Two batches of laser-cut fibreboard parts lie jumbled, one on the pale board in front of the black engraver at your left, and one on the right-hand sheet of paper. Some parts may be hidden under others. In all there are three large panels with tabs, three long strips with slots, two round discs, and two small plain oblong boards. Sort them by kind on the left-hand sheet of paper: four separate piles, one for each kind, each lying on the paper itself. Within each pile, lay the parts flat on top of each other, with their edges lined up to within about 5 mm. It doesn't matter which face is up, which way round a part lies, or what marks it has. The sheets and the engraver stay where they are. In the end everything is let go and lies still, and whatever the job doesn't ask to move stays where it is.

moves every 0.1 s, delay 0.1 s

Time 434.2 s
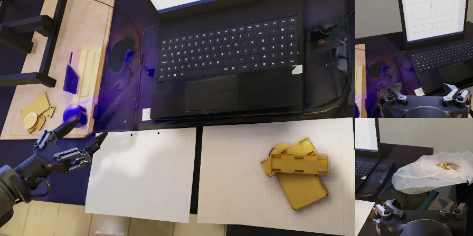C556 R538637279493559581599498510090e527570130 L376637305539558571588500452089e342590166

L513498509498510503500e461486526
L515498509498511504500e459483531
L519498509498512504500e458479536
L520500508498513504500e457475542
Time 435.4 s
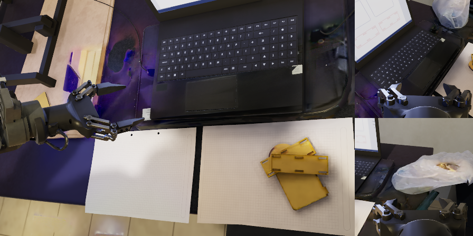C556 R538637279493559581599498510090e527570130 L403637312556575536550505413089e304557226

L526513492495514510500e511460574
L526514490495514510500e519461574
L523515489495514511500e527462571
L520516488496513511500e533466566
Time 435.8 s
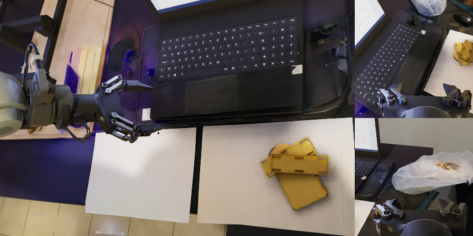C556 R538637279493559581599498510090e527570130 L415643308549585517528503404089e311539259

L519516487497513511500e539468561
L517517485496512511500e543472556
L515516486497511511500e547475550
L512516486498510511500e548478544
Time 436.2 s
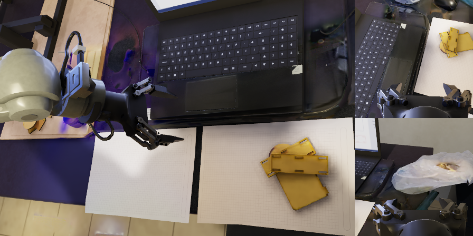C556 R538637279493559581599498510090e527570130 L423648303538592506511502401089e328528281

L510515486498510510500e548481537
L509514487499509509500e546485531
L507512489499508508500e543488525
L506511489499507507500e539490521
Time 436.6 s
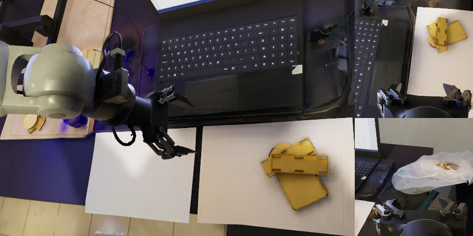C556 R538637279493559581599498510090e527570130 L427653297526597500498500400089e346521295

L504510492500505506500e534493516
L503508493500504505500e527495512
L501506494500503504500e520497508
L500504497500502503500e512498505
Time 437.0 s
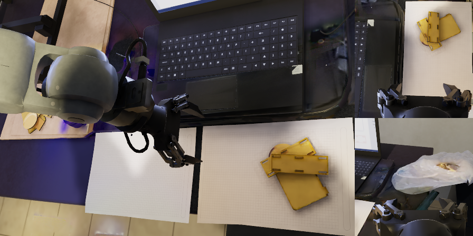C556 R538637279493559581599498510090e527570130 L429656295519598499492500400089e357518300

L499502499e505499502
hold
hold
hold
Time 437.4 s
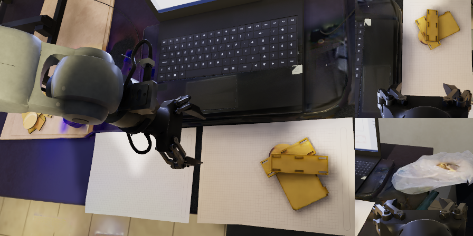C556 R538637279493559581599498510090e527570130 L428657294518598498491500400089e360518301

hold
L506503500e507502504
L523510499e528507513
L546518496501500500500e553515522
L564523487e571524524
L571524476e575530519
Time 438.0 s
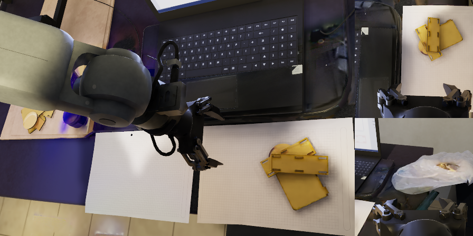C556 R538637279493559581599498510090e527570130 L440662293517599499492500400089e373522306

L564520470e566529511
L544513477499501499500e543520505
L519505490e517509501
L505501501
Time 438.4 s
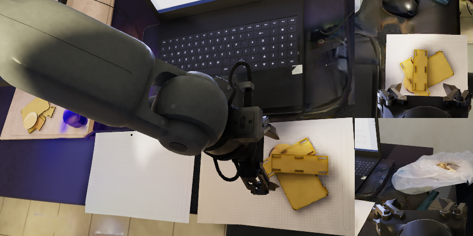C556 R538637279493559581599498510090e527570130 L461668283517598498491499400089e396531311

hold
hold
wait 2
L506503499504501498460
L511506499507503497460
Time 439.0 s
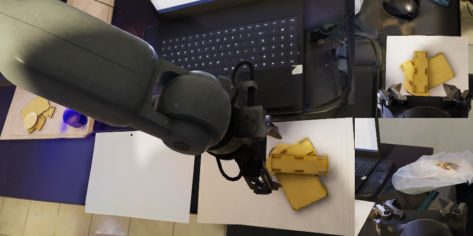C556 R538637279493559581599498510090e527570130 L462669284518598499491501400085e397532311

L511509493507504498465
L509509496507503498485
L507509496507503498495
L505510498507504498500e502521502
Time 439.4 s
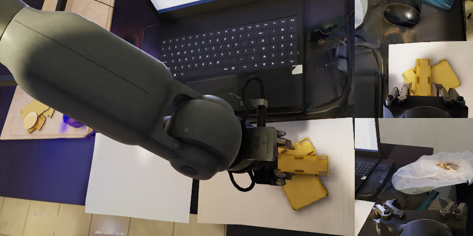C556 R538637279493559581599498510090e527570130 L467672284522597509488512402046e402536311

L503510497504503499500e497521503
L501509497
L502505501
L501503502
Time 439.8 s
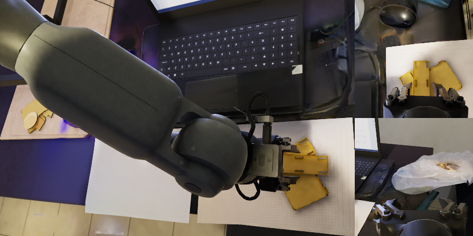C556 R538637279493559581599498510090e527570130 L468675283524596513485517403045e402542311

L500502500500500500480
L500501500500500500480e496504501
L499501500500500500486e496504501
L499500500500500500491
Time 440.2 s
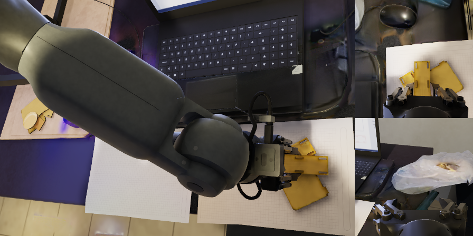C556 R538637279493559581599498510090e527570130 L469676283524596513485517403035e402543312

L499500501500500500491
L499500501500500500491
L500496500
L500492499
L492475506498493498490
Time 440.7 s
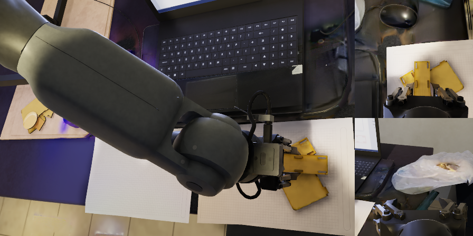C556 R538637279493559581599498510090e527570130 L468675283524596513485517403035e400542312

L483460514497487497490
L476456522497484496490
L474459520496484495490
L471462522495484496490e455455485
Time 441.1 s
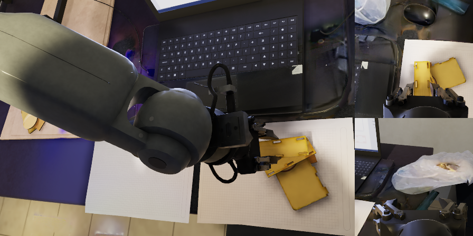C556 R538637279493559581599498510090e527570130 L459659290525596514507512401035e383530309

L471462523496484496490e462449479
L468463528497484497490
L466465526496484497490
L480479516498491498490e476476482
